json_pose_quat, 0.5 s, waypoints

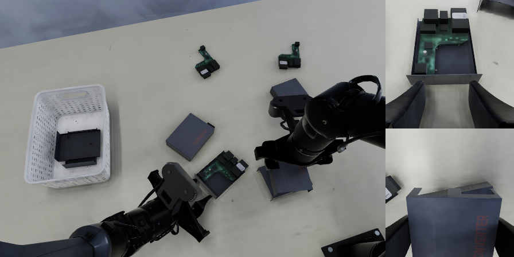R 221 -223 71, 4 1 -100, -16 -99 -1, 74. L 219 -33 22, 32 -72 -61, -90 -43 3, 40. Camera 66 21 620, 45 -12 -88, -25 -97 0
{"right": {"position": [0.221, -0.223, 0.071], "rotation": [0.005, -0.997, 0.080, -0.020], "gripper": 0.074}, "left": {"position": [0.219, -0.033, 0.022], "rotation": [0.247, 0.761, -0.474, 0.367], "gripper": 0.040}}

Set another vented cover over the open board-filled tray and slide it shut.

{"right": {"position": [0.251, -0.154, 0.092], "rotation": [0.091, -0.898, 0.425, -0.076], "gripper": 0.062}, "left": {"rotation": [0.247, 0.762, -0.474, 0.366]}}
